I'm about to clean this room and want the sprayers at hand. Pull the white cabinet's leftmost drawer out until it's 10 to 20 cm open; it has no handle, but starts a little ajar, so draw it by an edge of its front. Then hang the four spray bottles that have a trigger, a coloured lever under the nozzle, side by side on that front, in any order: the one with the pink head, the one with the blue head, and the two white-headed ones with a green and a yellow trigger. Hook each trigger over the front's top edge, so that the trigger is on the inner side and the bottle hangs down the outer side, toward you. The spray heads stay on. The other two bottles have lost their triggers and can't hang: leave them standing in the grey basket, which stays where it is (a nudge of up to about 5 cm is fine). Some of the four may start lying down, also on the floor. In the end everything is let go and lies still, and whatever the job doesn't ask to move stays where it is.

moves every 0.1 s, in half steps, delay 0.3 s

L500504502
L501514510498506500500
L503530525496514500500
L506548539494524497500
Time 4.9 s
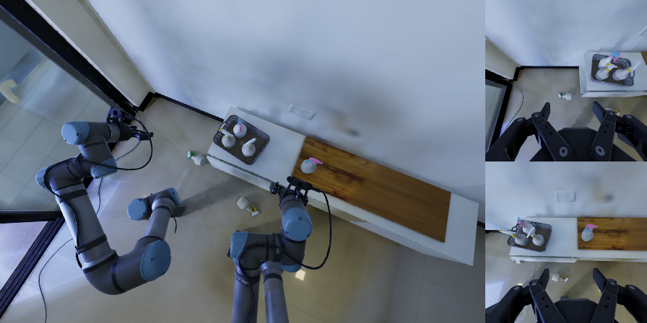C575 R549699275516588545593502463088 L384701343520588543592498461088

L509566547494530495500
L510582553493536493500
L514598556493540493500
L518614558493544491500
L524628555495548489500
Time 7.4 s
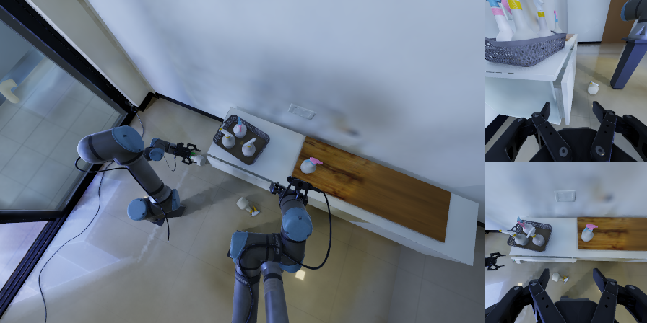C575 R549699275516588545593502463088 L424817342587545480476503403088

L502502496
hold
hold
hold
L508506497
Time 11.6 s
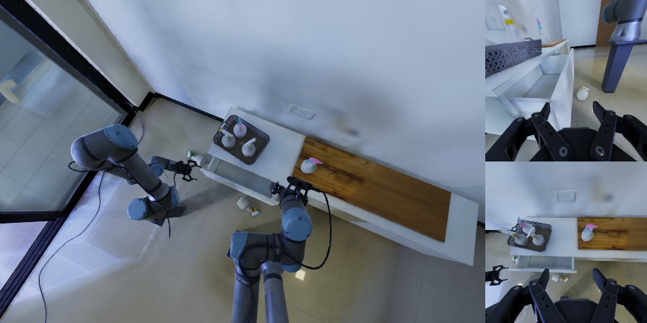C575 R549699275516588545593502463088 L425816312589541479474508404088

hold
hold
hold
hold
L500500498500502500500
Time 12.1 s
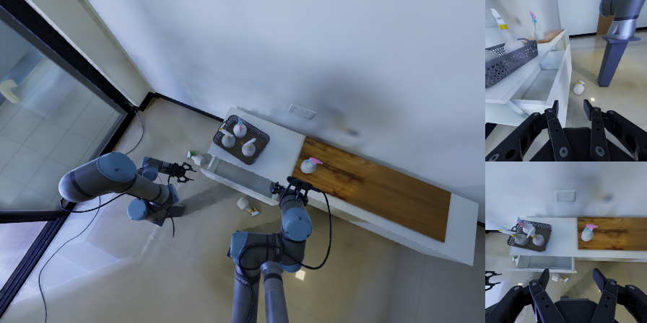C575 R549699275516588545593502463088 L420806306583553482473509404056

L503506488496506504500
L507514475491514509500
L512524461484522516500
L513530451482528522500
L512536443479532528500
L511542439478534534500
L509548439480538540500
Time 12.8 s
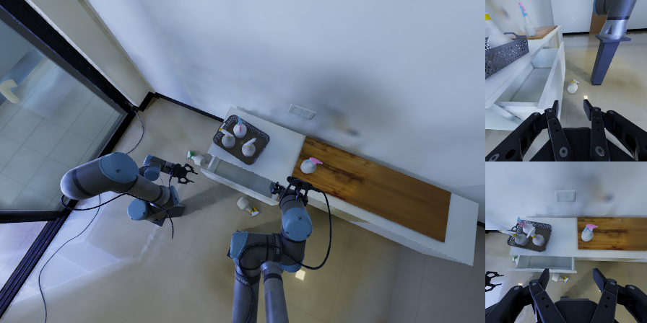C575 R549699275516588545593502463088 L421808301577557471464501407056

L507552438483540546500
L504554442488542551500
L506556446496540554500
L507556454504540557500
L512556461512538556500
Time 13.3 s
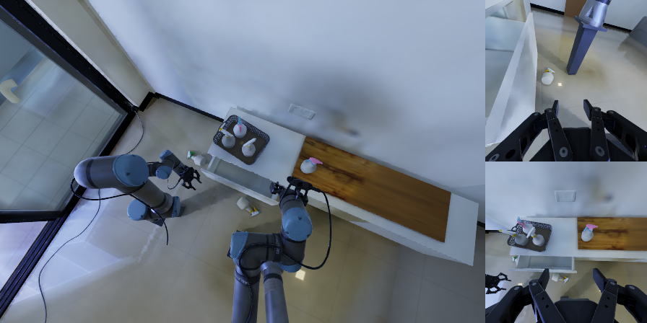C575 R549699275516588545593502463088 L423819288546568443443474422056

L518556468520538555500
L525554473527536549500
L533550473533534546500
L541546476538530538500
L547542473541528531500
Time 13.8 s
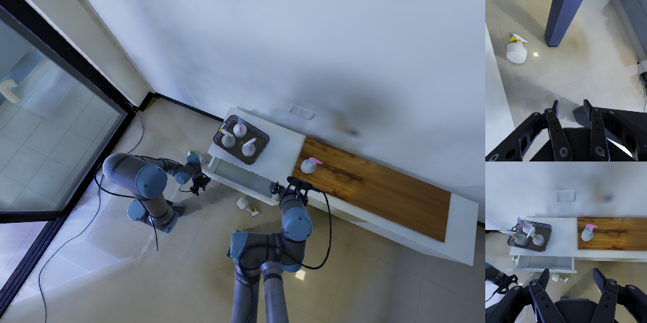C575 R549699275516588545593502463088 L426831279495582443438452438056

L551538473542524525500
L554532470540522518500
L552528469537518512500
L546524469532516505500
L539518474526514503500
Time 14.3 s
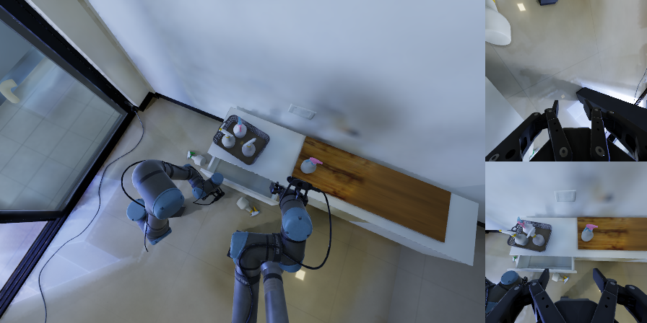C575 R549699275516588545593502463088 L435841273462589474437454437056

L530512479520510502500
L520508486514506502500
L507504493506502501500
hold
hold
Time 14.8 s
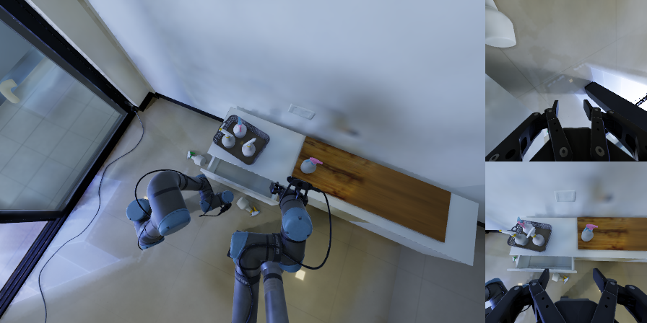C575 R549699275516588545593502463088 L444845267456590498432465436056

hold
hold
L520510502502500496500
L576538504509498489500
L653580502517496476500
L715618487520496466500
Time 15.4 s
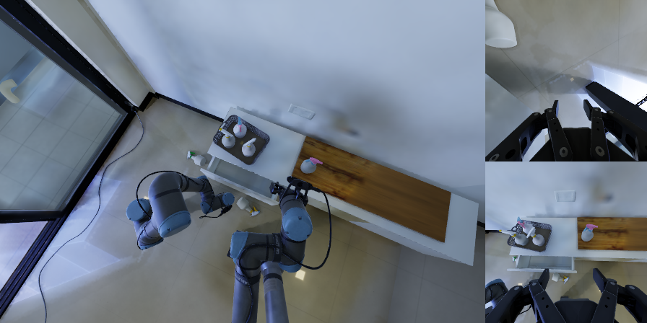C575 R549699275516588545593502463088 L445845266456590499431466436056

L741642464519494458500
L738650437517494456500
L708644422513494457500
L659622421508496465500
L599582442503496476500
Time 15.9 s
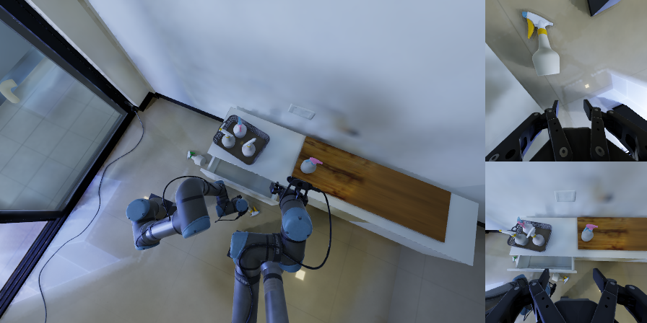C575 R549699275516588545593502463088 L484867264478597510428491431056

L543538471501498488500
L511510491
hold
hold
hold
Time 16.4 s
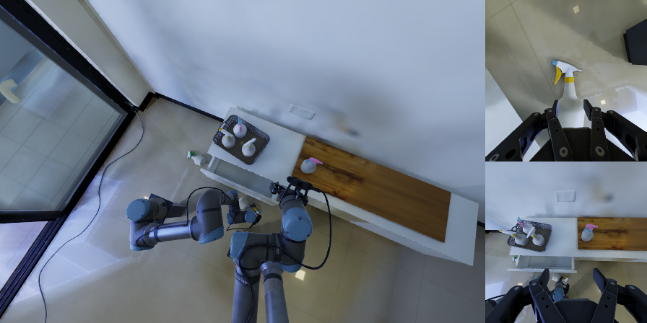C575 R549699275516588545593502463088 L512887251498599514431509428056

L500512500500502500500
L502520500500504500500
L504528500500506500500
L506528503
L504530502
L502528504
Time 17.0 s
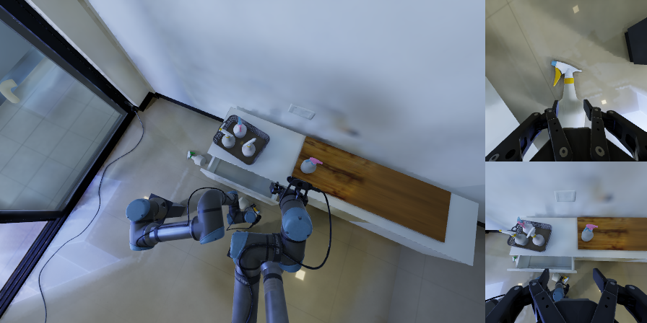C575 R549699275516588545593502463088 L512889251498599515430509430056

L499528506
L501528506
L501530506
L502530504
L499528506
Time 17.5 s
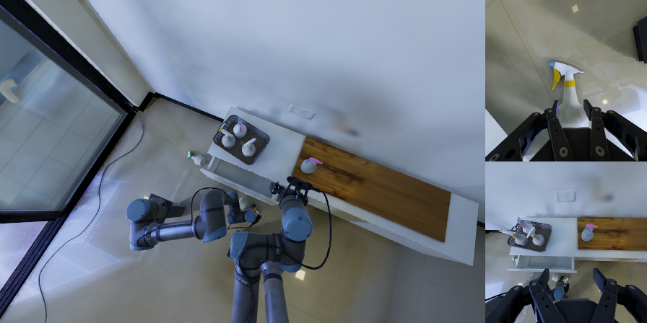C575 R549699275516588545593502463088 L512895252499599515429509430056

L499528506
L499528506
L501530506
L502524504
L502520504
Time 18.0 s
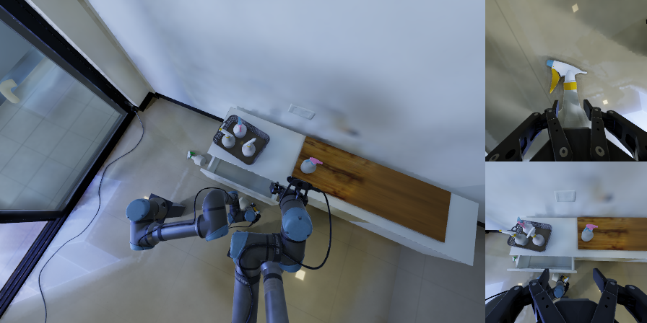C575 R549699275516588545593502463088 L512902253499599515429509430056

L500510502500502500460
L500506502500502500460
L500500502500502500460
L500500502500500500460
L500500502500500500464
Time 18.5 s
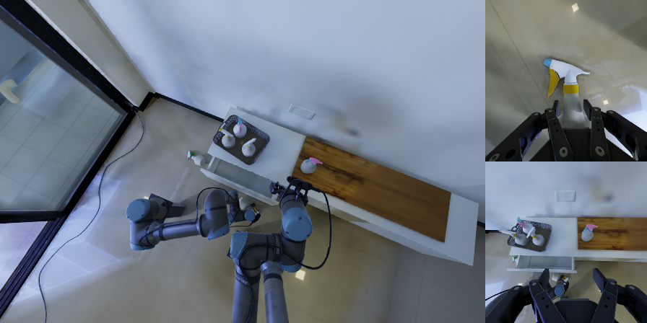C575 R549699275516588545593502463088 L512906253499599515428509431048

L500500500500500500464
L500500500500500500464
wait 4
L500486500
L500470500
L500426500
L504390500
L504366500
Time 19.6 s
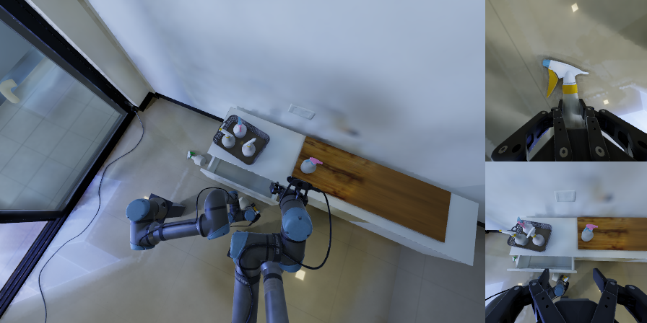C575 R549699275516588545593502463088 L512905253499599515428509431036

L506366501
L506366501
L506366501
L504366500
L502368500
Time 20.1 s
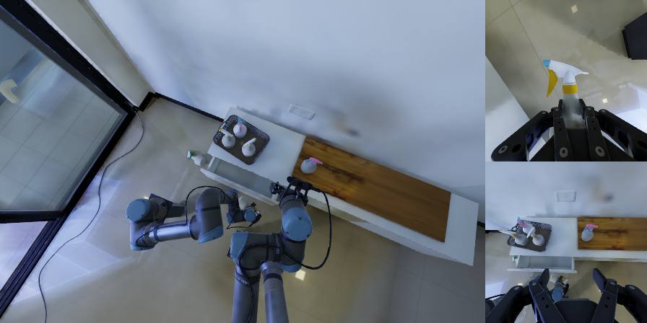C575 R549699275516588545593502463088 L512882253498599515428509431036

L502414500
L504460500
L502496500
hold
hold
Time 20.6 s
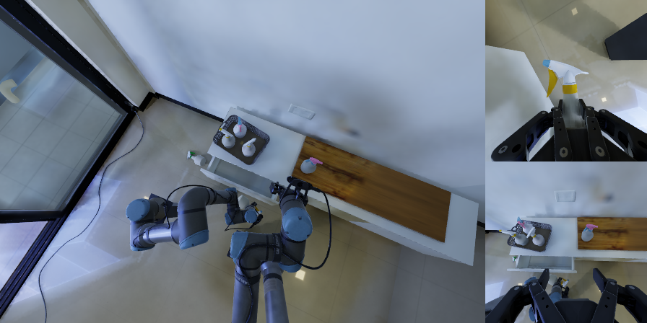C575 R549699275516588545593502463088 L512856253499599515428509431036

L500496500498498500490
L498490502492494497490
L491478505483488494490
L487466507473482491490
L483452506465476488490
L483438506460470484490
L481422506454466481490
L483406504450464476490
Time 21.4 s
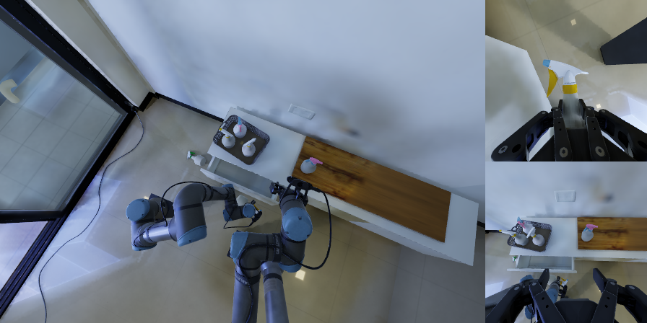C575 R549699275516588545593502463088 L510853254501600503434503425036

L483392504446464474490
L483380504447464470490
L483370506447464470490
L485364508449466468490
L485362510453468469490
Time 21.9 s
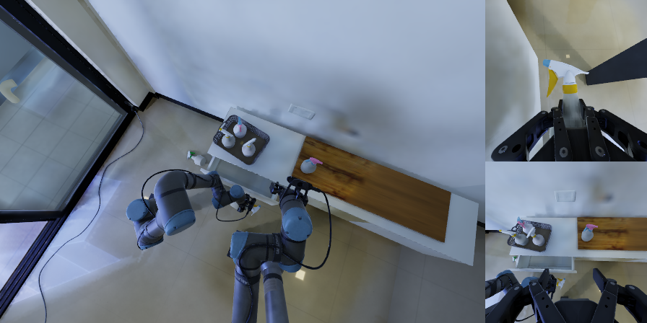C575 R549699275516588545593502463088 L506833255521592468455481413036

L483364512457470467490
L483372512461474470490
L483386512467478472490
L485404510474482477490
L485426506482486482490
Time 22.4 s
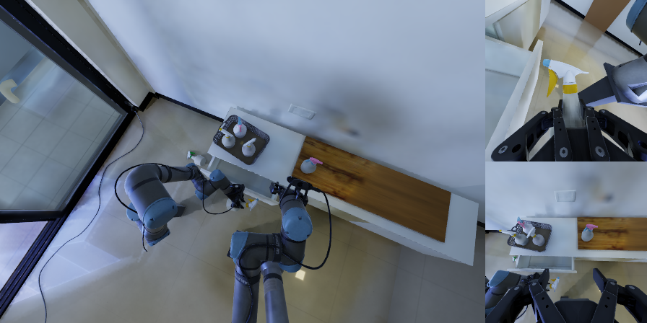C575 R549699275516588545593502463088 L502803257552567447469457415036

L491454505489492489490
L496480504495498493490
L500494502
hold
hold
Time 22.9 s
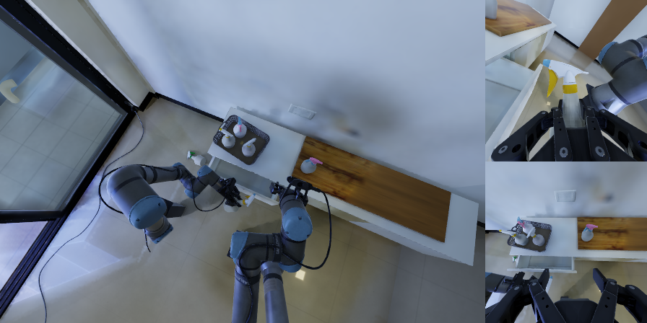C575 R549699275516588545593502463088 L499786258567549444472447420036

hold
R496512502498500504500
R487548507491500511500
R473598509483500524500
R459646510474500537500
R446676500471502549500
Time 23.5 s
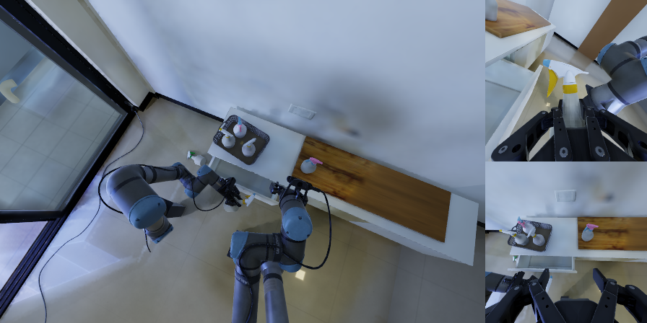C575 R549700275515588545593503464088 L499786259567548444471447420036

R437690489468504557500
R430688474469510563500
R427672464471514567500
R428648458475518568500
R434620459479520564500
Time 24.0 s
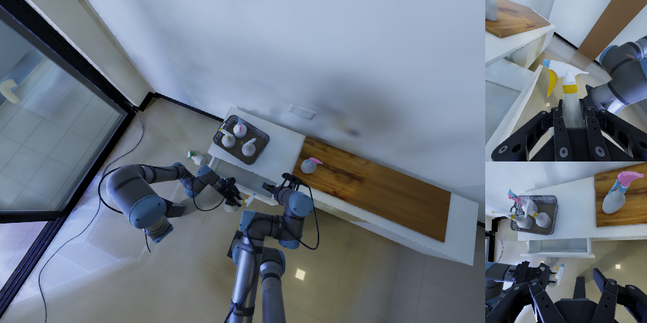C575 R538734275484595526588526460088 L499786259567548444471447420036

R444590462484520555500
R457562469487516543500
R474536481493512525500
R489516493497506512500
R498504498
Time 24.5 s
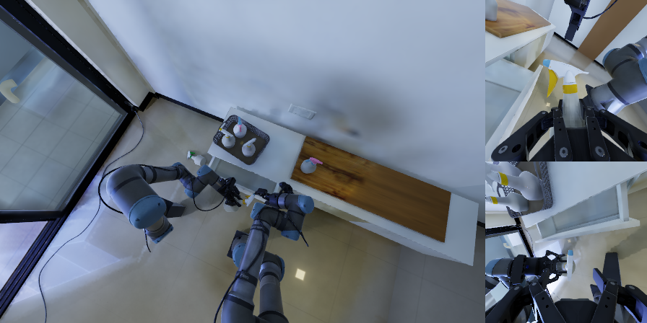C575 R523763266443581515561554442088 L499786259567548444471447420036

hold
hold
hold
hold
R496508504500498502468
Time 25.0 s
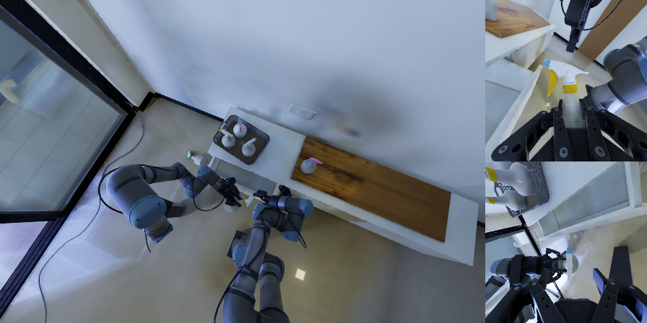C575 R520767265437576516554558439088 L499786259567548444471447420036

R487514505498498504468
R483520508498496504469
R479522506496496504484
R481522506
R479522504
R480522502
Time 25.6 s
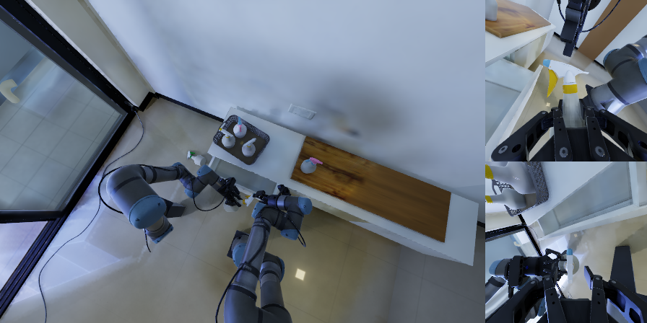C575 R519769266435575514554558439057 L499786259567548444471447420036

R478522502
R480522502
R480522502
R482520502
R484516502
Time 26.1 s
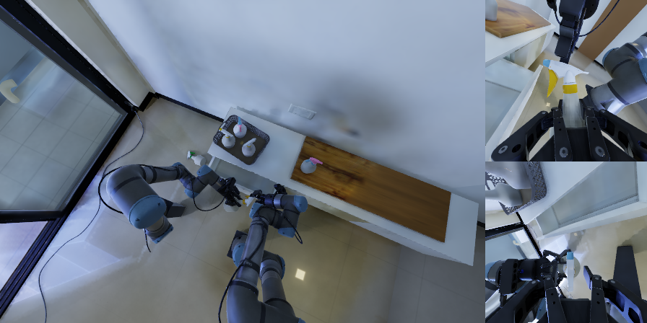C575 R515773267435575513554558439056 L499786259567548444471447420036

R490508501500500500460
R494504499500500500460
R496502498500500500460
R496500500500498500460
R496500498500498500474
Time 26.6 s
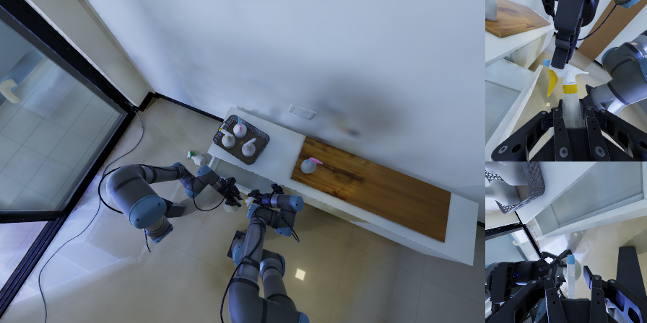C575 R512777267435575513554558439048 L499786259567548444471447420036

R498500500500498500485
R498500500500500502486
R498500500500500502486
hold
hold
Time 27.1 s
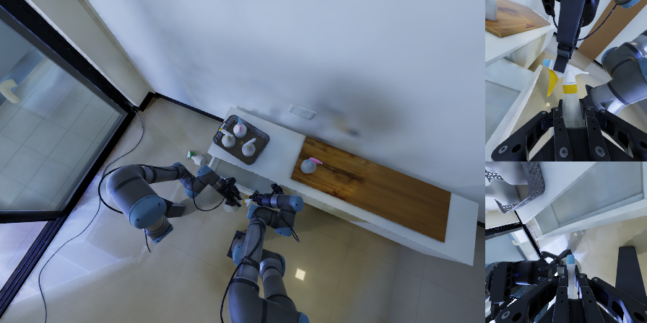C575 R512777267435575513554558439015 L499786259567548444471447420036

hold
hold
L500500500500498500524
L500498500500498500524
L495496506500500500524
L489492509500500500518
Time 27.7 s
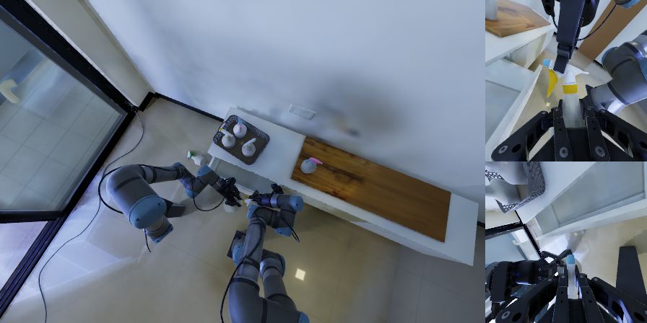C575 R512777267434574513554558439015 L499786259567548444471447420036

L484488516502500500506
L482484516
L480484518
L478484518
R512488497 L471468523
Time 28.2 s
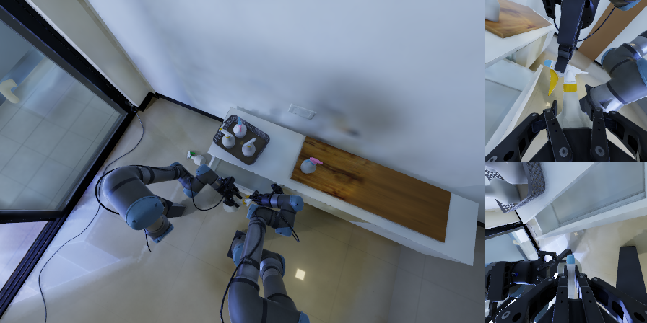C575 R511777267434574513554558439015 L497784260567548444472447420060

R523474494 L467452529
R547442493 L460434534
R562422489 L458432538
R549440493 L473454527
R523474496 L489480513
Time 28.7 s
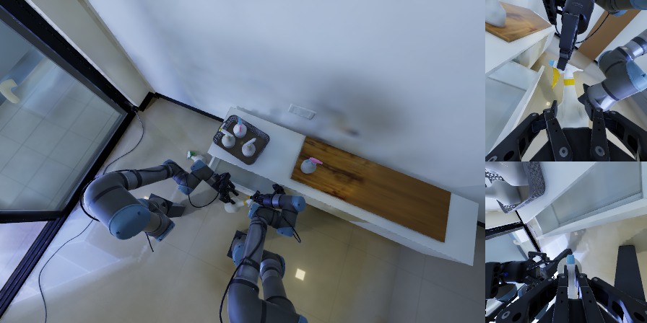C575 R514774266434574512553558439015 L491778265567548444472447420060

hold
hold
hold
R502508502496498496490
R510528505491490487490
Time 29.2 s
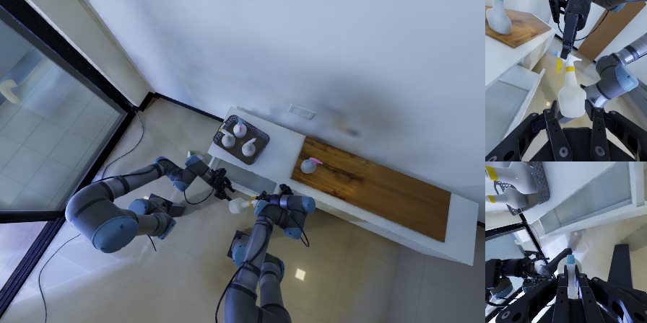C575 R521765265434574513554558439015 L487770269567548444472447420060

R521556512482482476490
R534578520476472463490
R545592529471468455490
R550592538471464449490
R551588546475464449490
R547572549481466454490
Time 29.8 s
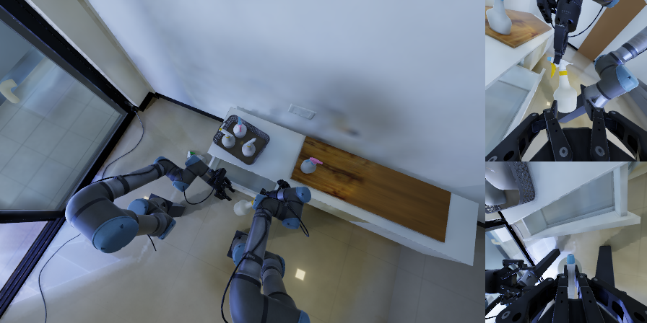C575 R526776267447585497569541440015 L486771269567548444472447420060

R539556545486474462490
R525534533491484475490
R510516515497492488490
R499502506
hold
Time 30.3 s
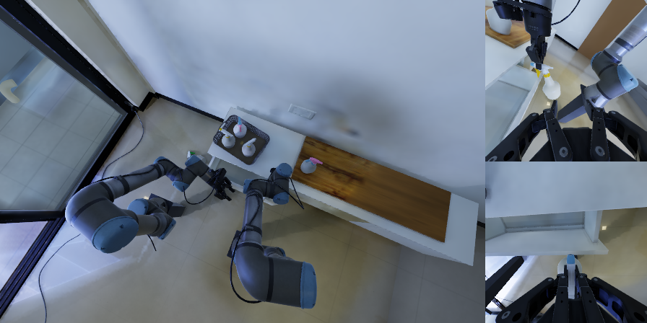C575 R536793276483595473590504456015 L486771269567548444472447420060

hold
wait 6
R502512502504500498490
R502522502509500495490
R500530498513500493490
R497528492513500493490
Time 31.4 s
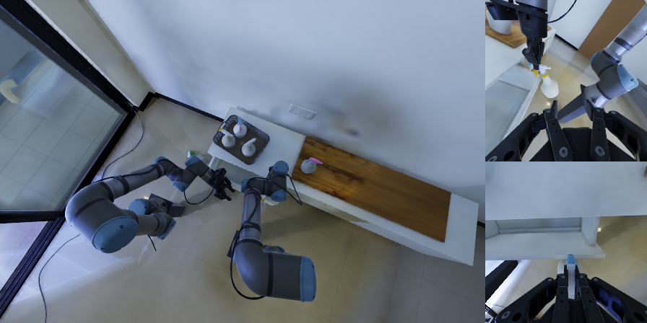C575 R537794278487595472591500458015 L486771269567548444472447420060

R495526487517500492490
R494524485519500490490
R494522485521500490490
R495518487519500492490
R497516492519500492490
